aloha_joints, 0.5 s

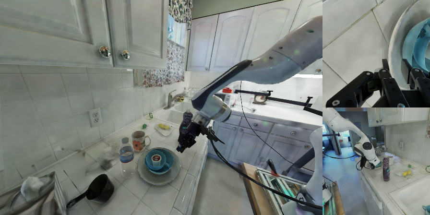R joints 6 4 -16 -141 68 143 -30, 523 -15 62, 37 49 -79, 48 63 61, 26. Camera 433 445 471, 40 -85 -34, -90 -43 3
[0.098, 0.063, -0.287, -2.465, 1.191, 2.490, -0.524, 0.30]

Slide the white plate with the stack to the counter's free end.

[0.104, 0.054, -0.290, -2.471, 1.191, 2.493, -0.523, 0.30]
